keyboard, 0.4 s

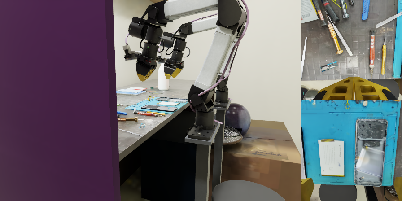R 109 106 1165, -25 96 10, 40 1 92, 93. L -31 84 845, -27 95 12, 42 0 91, 0. Camera 250, 0 20 98, 100 1 0

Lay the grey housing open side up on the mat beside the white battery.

R> a2 r12 s5 j1
